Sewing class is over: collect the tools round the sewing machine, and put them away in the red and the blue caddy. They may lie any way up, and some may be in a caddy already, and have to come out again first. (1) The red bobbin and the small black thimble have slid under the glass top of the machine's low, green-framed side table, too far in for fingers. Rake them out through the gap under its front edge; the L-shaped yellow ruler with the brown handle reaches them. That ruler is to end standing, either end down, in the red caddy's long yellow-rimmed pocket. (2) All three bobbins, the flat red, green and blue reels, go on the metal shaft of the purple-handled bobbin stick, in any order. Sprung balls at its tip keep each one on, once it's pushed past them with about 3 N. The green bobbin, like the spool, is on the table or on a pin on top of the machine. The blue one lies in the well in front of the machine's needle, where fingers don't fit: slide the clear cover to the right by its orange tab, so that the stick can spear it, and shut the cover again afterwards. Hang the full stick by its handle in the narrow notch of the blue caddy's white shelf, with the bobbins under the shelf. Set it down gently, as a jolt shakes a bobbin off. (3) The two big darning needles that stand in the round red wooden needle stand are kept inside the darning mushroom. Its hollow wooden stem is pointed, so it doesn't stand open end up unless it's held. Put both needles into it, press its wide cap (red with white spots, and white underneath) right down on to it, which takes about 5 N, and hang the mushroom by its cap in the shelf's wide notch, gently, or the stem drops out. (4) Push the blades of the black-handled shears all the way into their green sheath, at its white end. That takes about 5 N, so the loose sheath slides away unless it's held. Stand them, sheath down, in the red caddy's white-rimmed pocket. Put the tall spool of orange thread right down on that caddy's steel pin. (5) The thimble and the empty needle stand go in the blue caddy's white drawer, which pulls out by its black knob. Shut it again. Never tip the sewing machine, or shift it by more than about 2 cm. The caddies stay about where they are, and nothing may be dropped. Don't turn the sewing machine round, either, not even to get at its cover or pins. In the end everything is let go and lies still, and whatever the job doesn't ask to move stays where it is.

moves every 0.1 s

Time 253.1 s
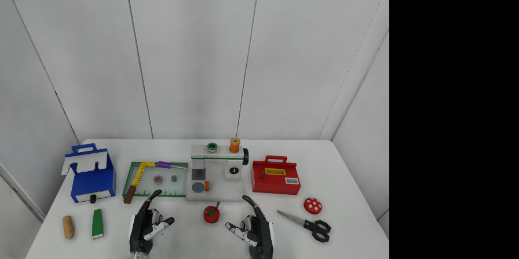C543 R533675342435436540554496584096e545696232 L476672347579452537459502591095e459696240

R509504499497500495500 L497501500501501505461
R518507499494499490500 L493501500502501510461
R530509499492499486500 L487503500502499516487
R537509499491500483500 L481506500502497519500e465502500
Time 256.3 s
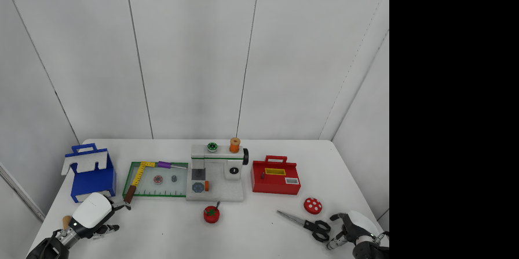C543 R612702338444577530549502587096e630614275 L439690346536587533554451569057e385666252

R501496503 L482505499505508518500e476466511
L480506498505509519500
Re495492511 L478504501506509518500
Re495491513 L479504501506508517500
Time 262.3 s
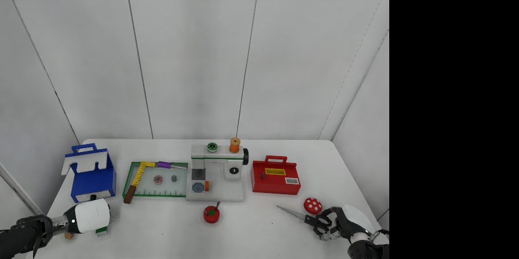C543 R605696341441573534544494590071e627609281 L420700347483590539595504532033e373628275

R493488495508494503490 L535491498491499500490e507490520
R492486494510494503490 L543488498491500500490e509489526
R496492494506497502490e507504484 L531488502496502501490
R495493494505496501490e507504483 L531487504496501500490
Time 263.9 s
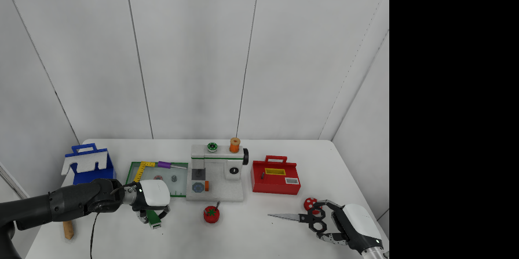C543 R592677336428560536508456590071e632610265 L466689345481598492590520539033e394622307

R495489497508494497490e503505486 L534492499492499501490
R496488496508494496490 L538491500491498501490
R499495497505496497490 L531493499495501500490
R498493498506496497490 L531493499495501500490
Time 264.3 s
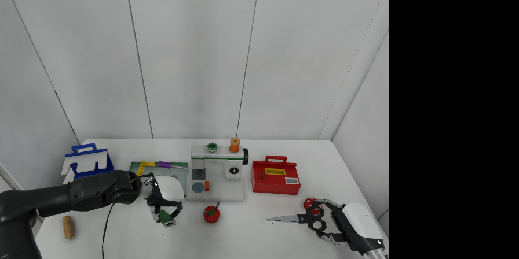C543 R590673335428560535498448585071e633611261 L477687344481596481589525539033e402622314

R495489498508494497490 L535491499491499501490
R493486498509493497490e502504490 L540489501491498501490
R497491499506496498490e502506489 L533491500495500500490
R498493498506497498490 L532492499495500500490
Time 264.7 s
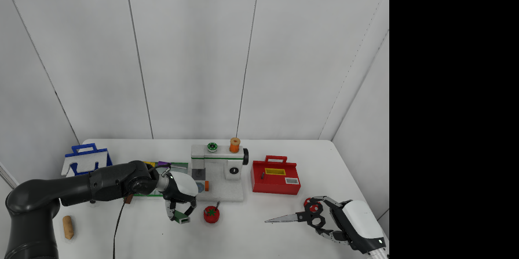C543 R588668334428559536488439578071e634612259 L488683344481593469587530539033e413621320

R495493496507495496490 L535492497491499500490
R494489497509493496490 L540490499491498500490
R497490499507496498490 L531492499495500500490
R498491499507497498490e501505492 L531493498494500500490
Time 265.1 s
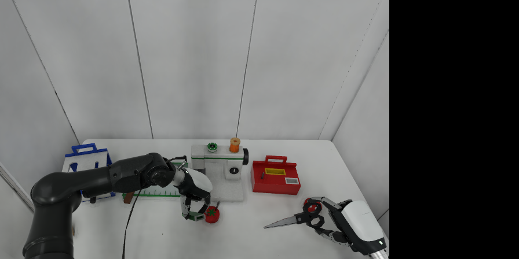C543 R585665333428559536479432571071e634612258 L499680343483589459586534538033e423621325

R494489498509495496490e501506491 L535492496491498501490
R494489497510494496490 L540491498490498501490
R498494497506497498490 L532493497494500500490e531506506
R497492499507497498490 L532493497494500500490e532506504
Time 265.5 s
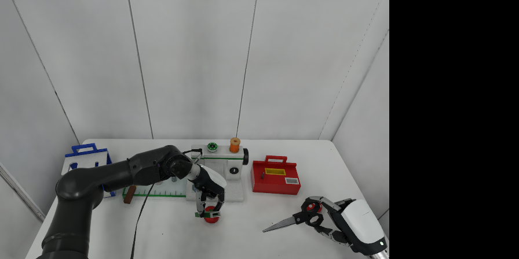C543 R582661332428559537471426561071e634614256 L511677343484584448584539537033e435621328

R493490498509495497490 L536493494491499500490
R492488498511495497490 L540493495490499500490
R496493498507497498490 L531493495494500500490
R495491498509497497490 L531493495493500500490
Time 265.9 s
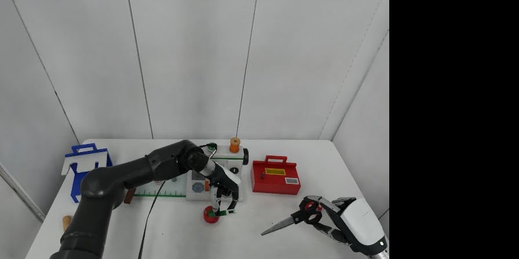C543 R580657331429558539463421549071e634616254 L522675343486577438583543535033e447622329

R492486497514495494490 L535492494490499501490
R495489498510497497490 L527495497494499500490
R495489498510497497490 L516498495
R492486496514496494490 L506499495
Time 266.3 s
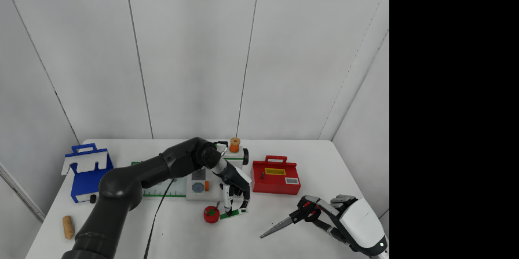C543 R577652330431557544453418533071e634619251 L530673341486573433582546533033e457622329

R490482496518496494490 L502500498e502492500
R490482496518497495490 Le502491501
R490483496518498495490 L498500502
R489482496518498494490
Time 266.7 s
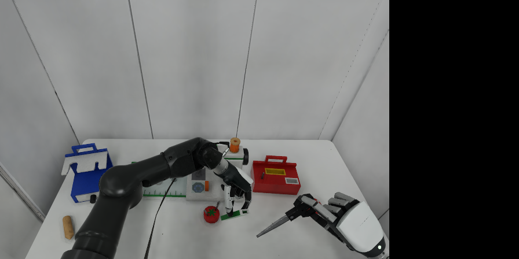C543 R572645328434552554443418509071e634625249 L530673341486573433583546532033e457620329

R489481496518499494490
R489480495519500494490
R490481496518501493490
R490482497517501492490e498515493
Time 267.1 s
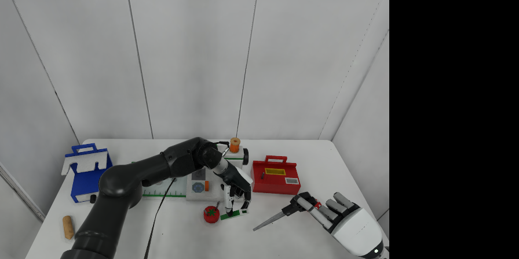C543 R567638326439543566434426488071e634628249 L530673341486573433583546532033e457620329

R491482497517502490490e498515492
R493482497517504491490
R492484496516504491490 Le502494500
R491485496515503491490 Le502493500
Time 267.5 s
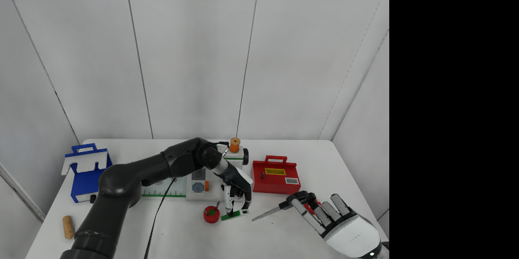C543 R564632325448535578423441475071e634631247 L530673340486572432583546532033e457619329

R491485496514503490490e498510494
R492486497513503491490e498513492
R496489498509503495490
R496498500504502498490
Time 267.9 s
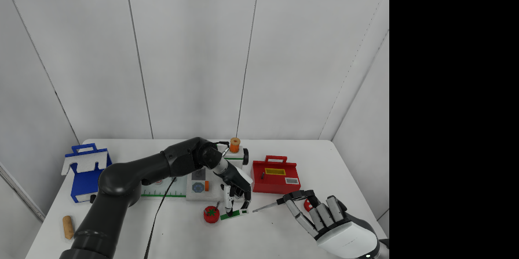C543 R561628324454528584416455469071e633634245 L530673341486573433583546532033e457618329

R496503501e495521497
R495505502502500500490e493528496
R496505502502501500490
R497505503
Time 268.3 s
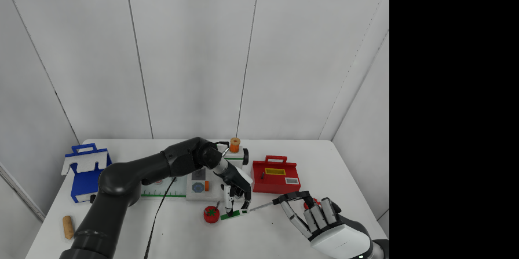C543 R559629324455526586415457469071e631640245 L530673341486573433583546532033e457618329

R496505502501501500490e492523498
R498504501e493520497
hold
hold
